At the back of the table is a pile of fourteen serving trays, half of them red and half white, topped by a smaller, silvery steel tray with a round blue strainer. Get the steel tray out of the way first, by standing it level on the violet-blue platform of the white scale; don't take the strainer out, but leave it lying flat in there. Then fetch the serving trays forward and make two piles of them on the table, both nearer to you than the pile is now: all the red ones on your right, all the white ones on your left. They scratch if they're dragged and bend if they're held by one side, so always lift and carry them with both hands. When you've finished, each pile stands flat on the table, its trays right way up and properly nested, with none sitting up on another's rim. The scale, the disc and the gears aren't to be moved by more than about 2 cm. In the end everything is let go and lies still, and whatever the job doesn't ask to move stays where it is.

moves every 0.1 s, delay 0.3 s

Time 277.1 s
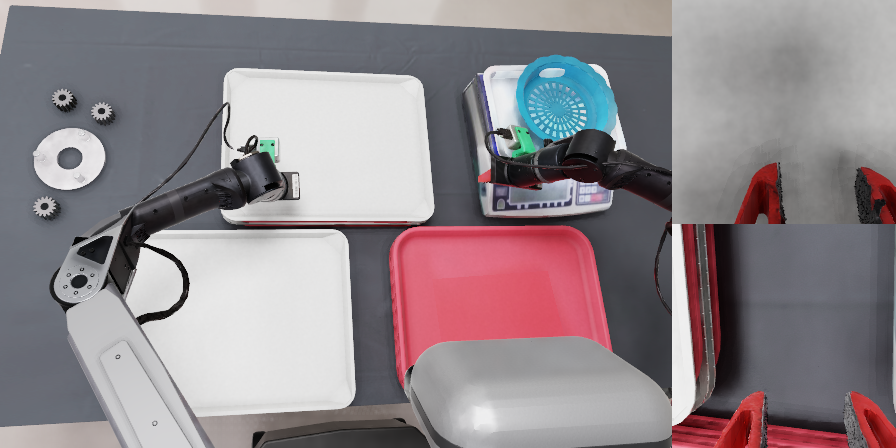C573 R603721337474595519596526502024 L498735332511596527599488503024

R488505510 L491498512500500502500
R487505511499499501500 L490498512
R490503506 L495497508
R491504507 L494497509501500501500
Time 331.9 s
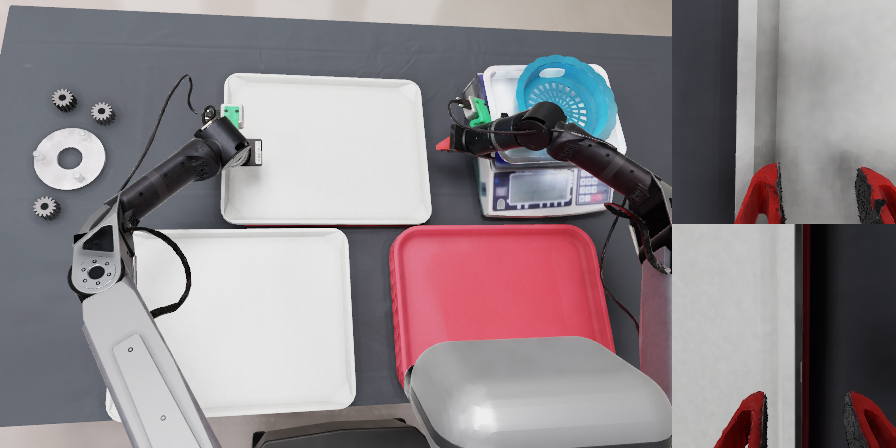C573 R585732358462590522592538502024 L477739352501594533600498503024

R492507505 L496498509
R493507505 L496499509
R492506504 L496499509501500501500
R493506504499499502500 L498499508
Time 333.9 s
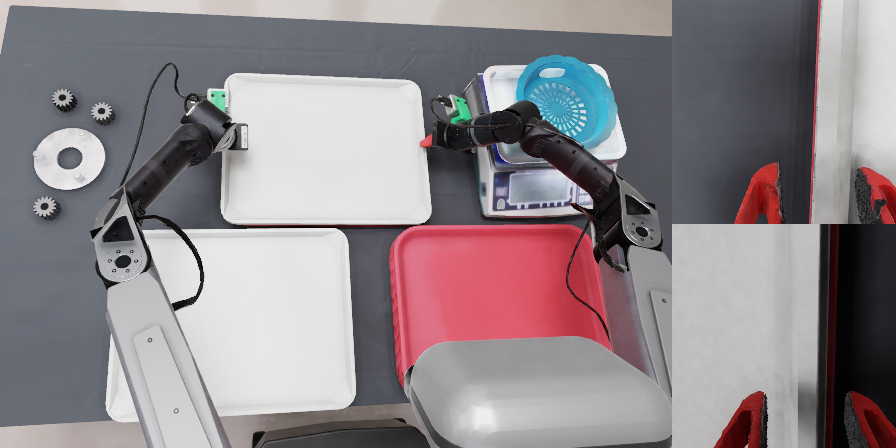C573 R580742363460590520591540502024 L470742360499594534600500503024

R498502500 L503503500
R498502500 L503503499
R498502500 L502503499
R499502500 L502502500
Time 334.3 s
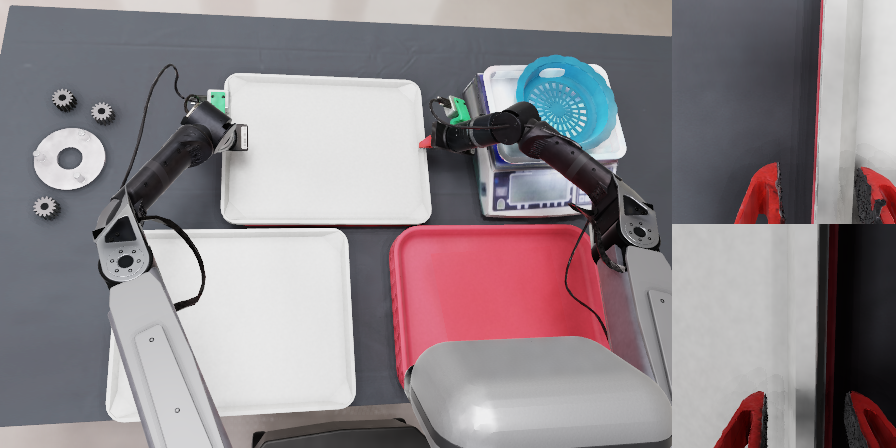C573 R580743363460590520591540502024 L470743361499594534600500503024

R499502500 L501502500
hold
hold
hold
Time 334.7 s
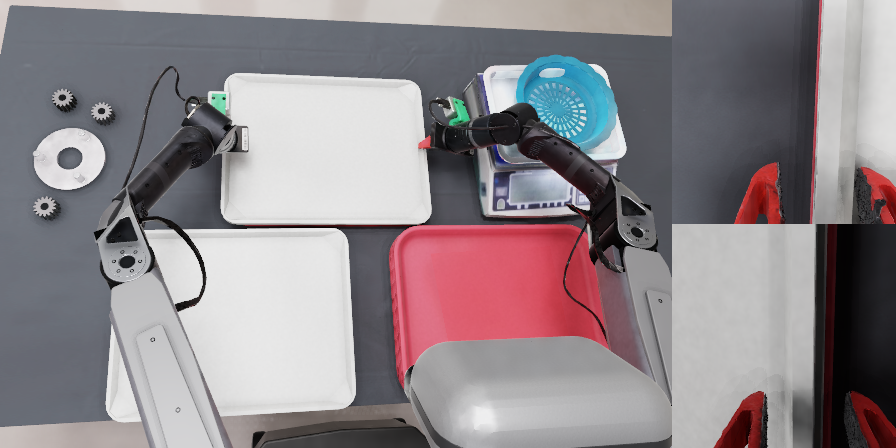C573 R580743363460590520591540502024 L471744360499594534600500503024

hold
hold
hold
hold
hold
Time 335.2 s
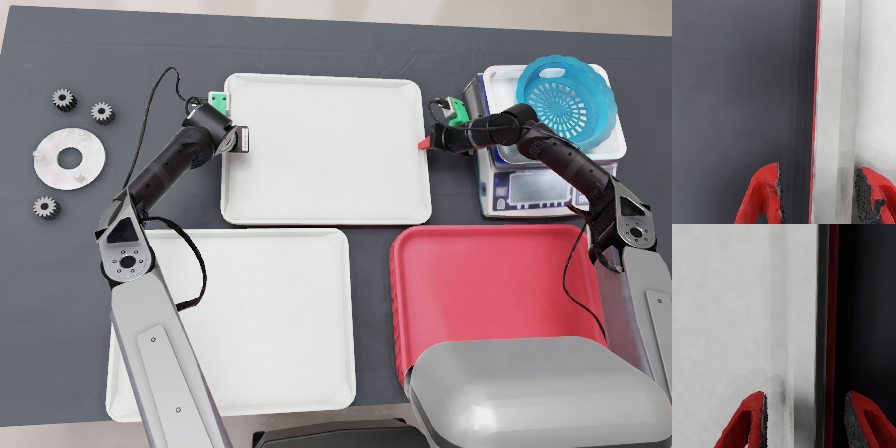C573 R580743363460589520591541502024 L471744360499594534600500503024

R500500500500500500476 L500500500500500501475
R500500500500500500476 L500500500500500501475
R500500500500500500488 L501500500500500500488
R501500500500500500493 L500500500500500500490
R501500500500500500493 L500500500500500500490
R501500500500500500493 L500500500500500500490
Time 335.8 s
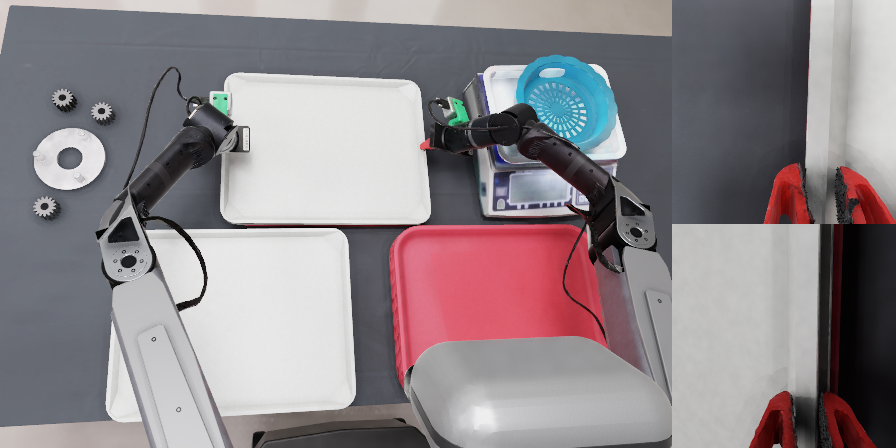C573 R580743363459589520591541502007 L471744361499594534600500503010

R501498500 L500497500
R501495500 L500495500
R500490500 L499490500
R498487500 L499487500
R499481502 L499482502
R500478504 L499479504
R500483504 L499484504
R500489503 L499490503
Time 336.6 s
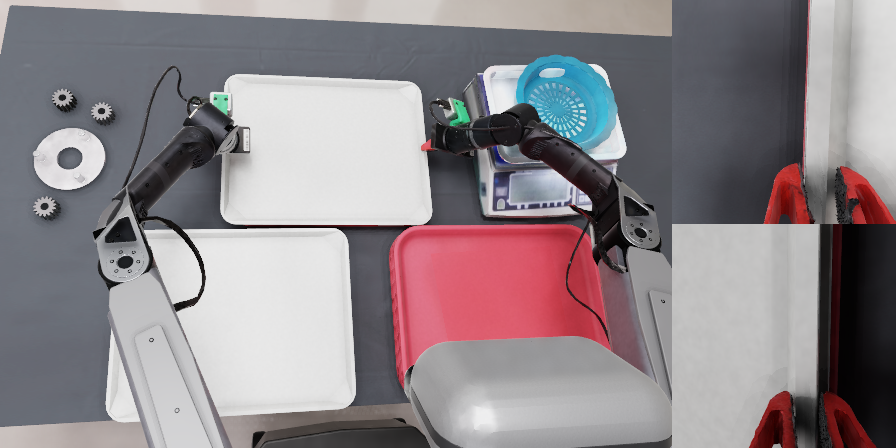C573 R580741362459589519591541501007 L471742359499594533600500503010

R499493502 L500495502
R499494502 L500495502
R499495502 L500495502
R499495502 L499496502
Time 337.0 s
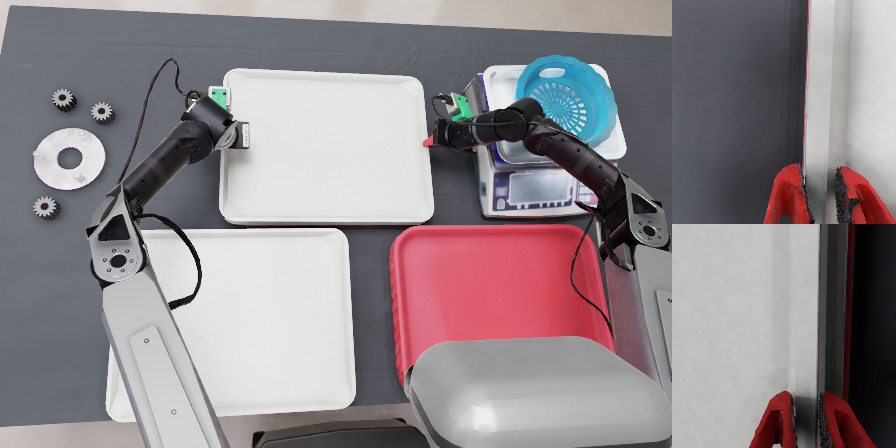C573 R580738363459589519591541502007 L471739360499594534600500503010

R499495502 L500496502
R499497501 L500497501
R499498500
hold
hold
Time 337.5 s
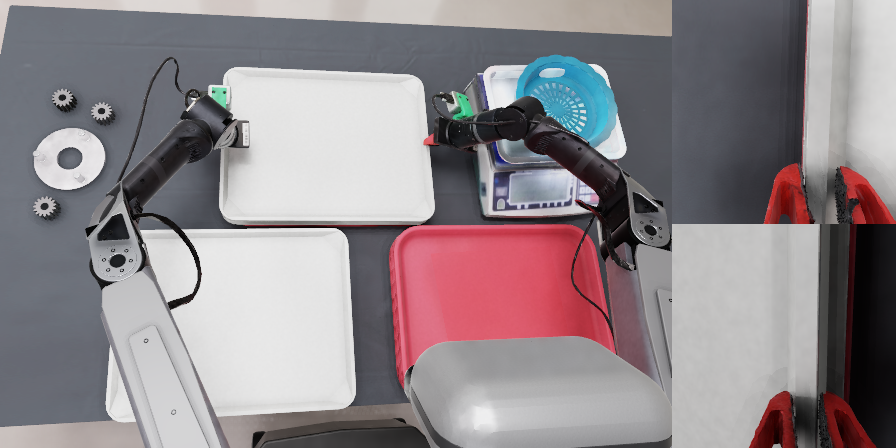C573 R580737363459589520591541502007 L471738360499594534600500503010

hold
R498496497 L498496497
R496491493 L496491493
R496488491 L494488492
R496488492 L493487492
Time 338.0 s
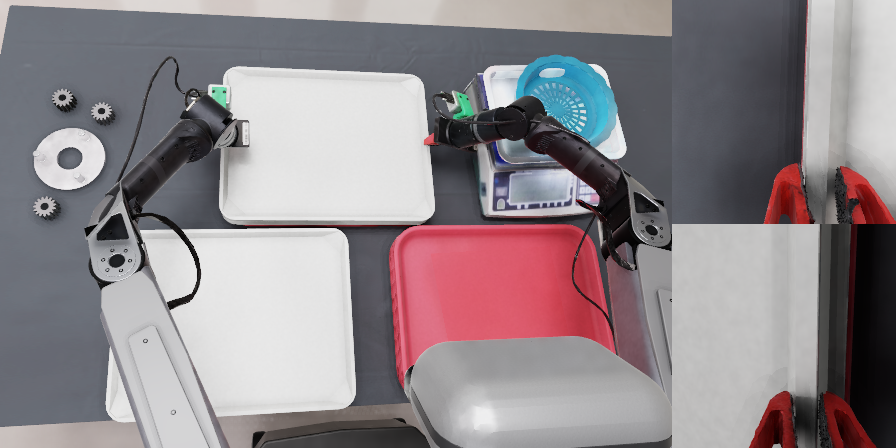C573 R580737363459589520591541502007 L471738360499594534600500503010

R497488492 L494488492
R497488491 L494488492
R498490493 L494490494
R497492492 L493492492
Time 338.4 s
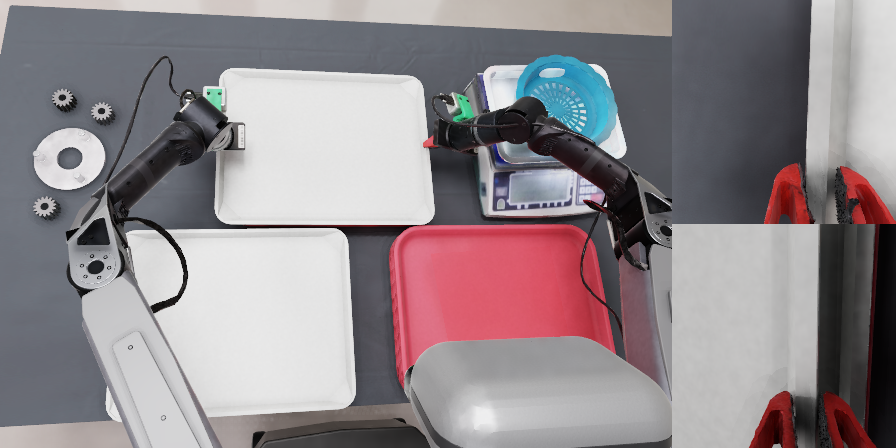C573 R578733359459589519591541502007 L470734357499594534600500503010

R495494489 L492494490
R496497492 L494496492
R496499492 L494498492
R495500490 L493499490
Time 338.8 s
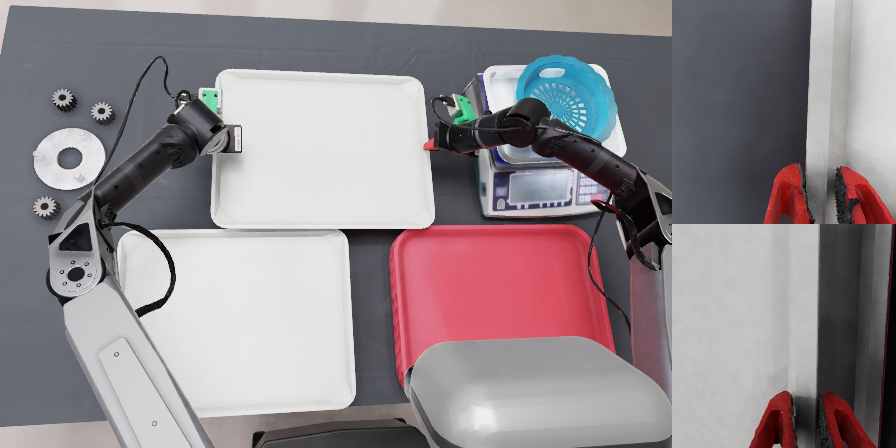C573 R576729356459589520591541502007 L468730353499594534600500503010

R494501486 L492500487
R493502485 L491501485
R494503485 L491502485
R494503485 L491503485
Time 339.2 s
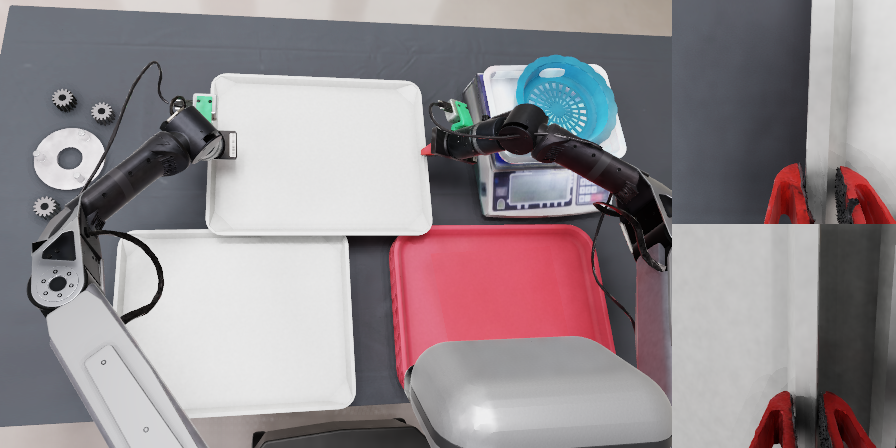C573 R574728352459589520591541502007 L466729349499594534600500503010

R494503485 L491502485
R494503485 L492502485
R496503490 L494502489
R497503490 L494503490
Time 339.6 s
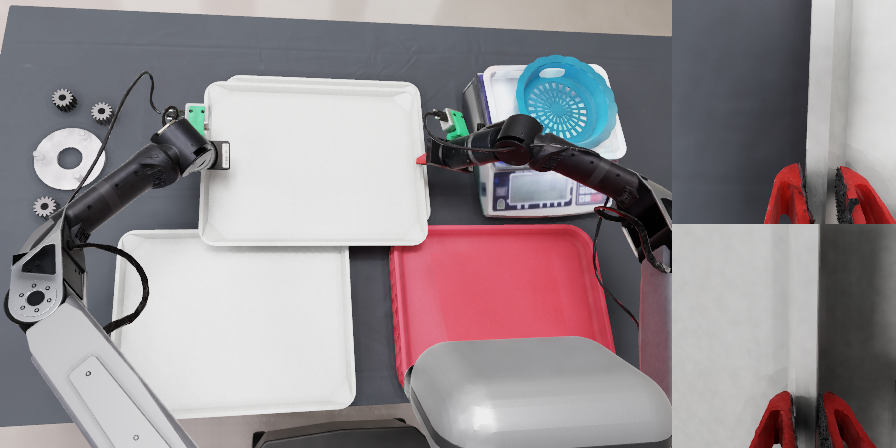C573 R572728347459589520591541502007 L463729344499594534600500503010

R495503488 L493502488
R494503485 L493503485
R493504485 L492503484
R494503485 L492502485
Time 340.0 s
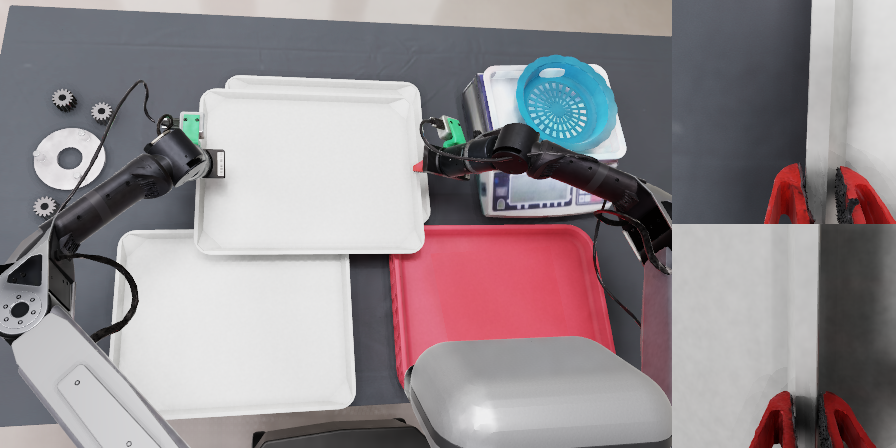C573 R570728343459589520591541502007 L462729340499594534600500503010

R494503485 L491502485
R494503485 L492502485
R493503485 L492503485
R496503490 L494503489
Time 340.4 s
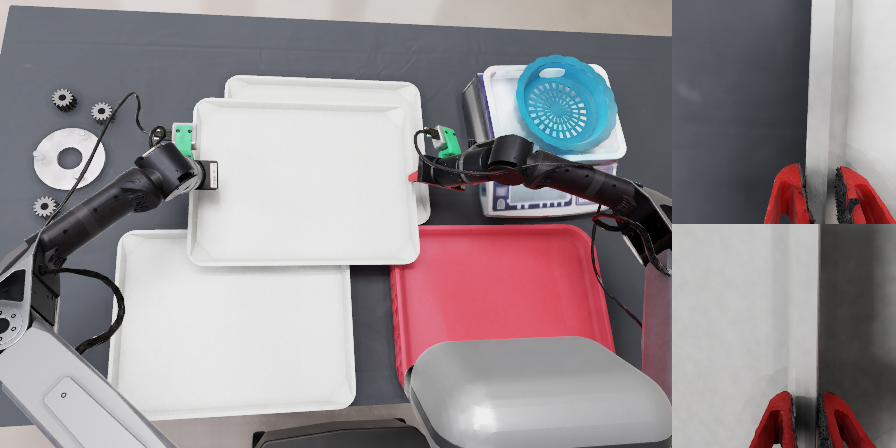C573 R567728338459589520591541502007 L459729335499594534600500503010

R496503490 L494503489
R495503488 L493502488
R493503485 L492502485
R493503485 L492503484
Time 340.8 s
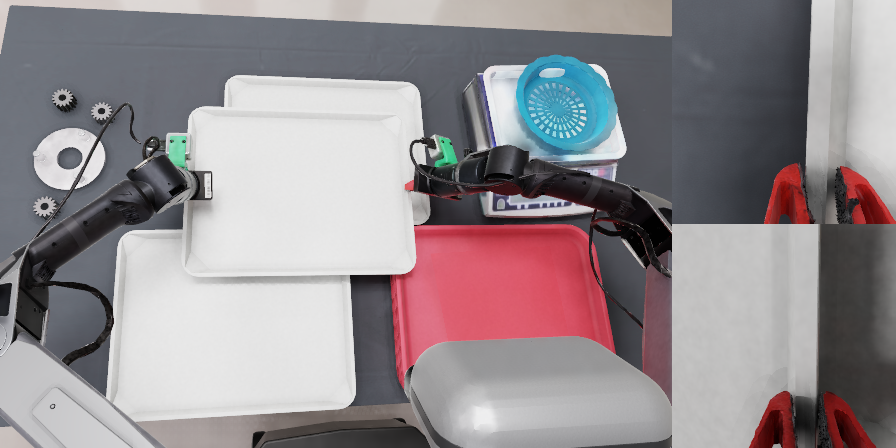C573 R565728333459589520591541502007 L457729330499594534600500503010

R493503486 L492503484
R494503486 L492503484
R494503486 L492502485
R493503486 L492503484
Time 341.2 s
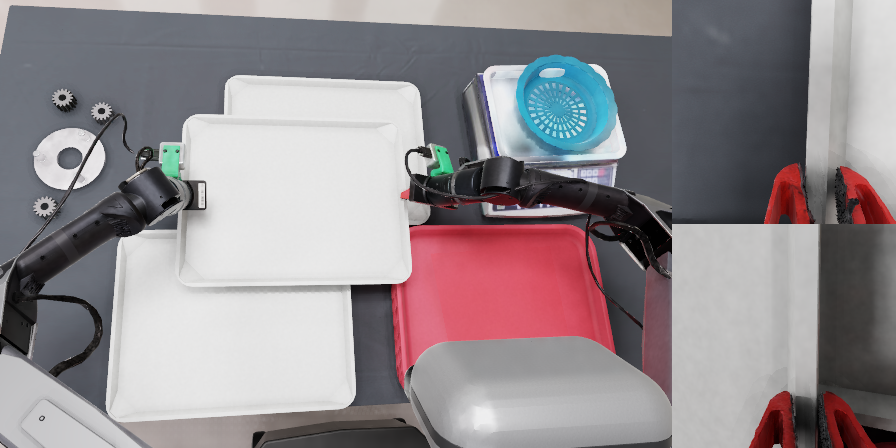C573 R563728328459589520591541502007 L454729325499594534600500503010

R496503490 L494503489
R495503490 L494503488
R494503489 L492503487
R493503486 L491503484
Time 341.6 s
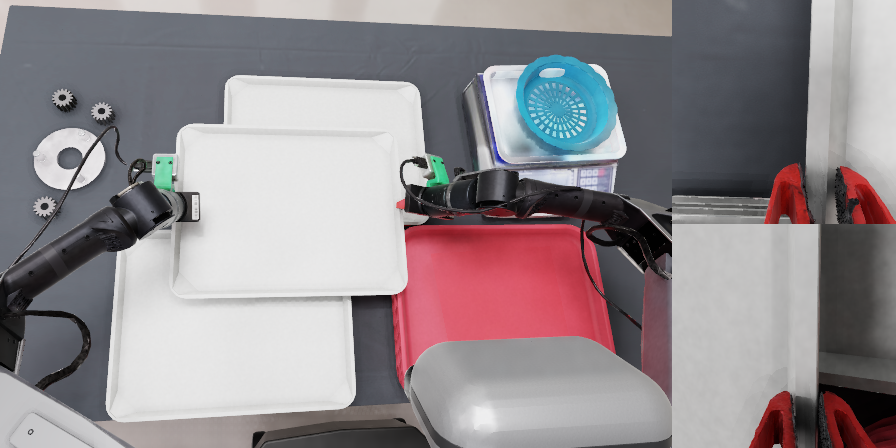C573 R560728323459589520591541502007 L452729320499594534600500503010

R493503486 L491503484
R493503486 L491503484499499501490
R492503486 L491503484
R492503486 L491503484
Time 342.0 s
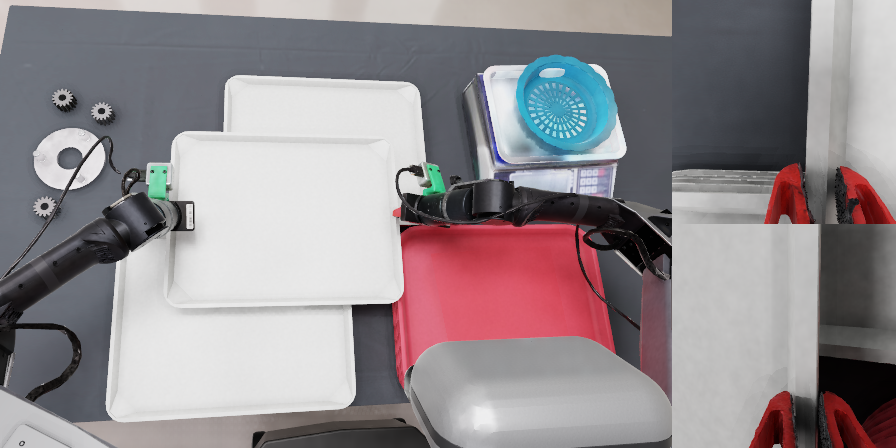C573 R558728318459589520591541502007 L450729315499594534600500503010

R492503485 L491503484
R494503489 L493503489
R494503490 L493503488
R493503488 L492503487
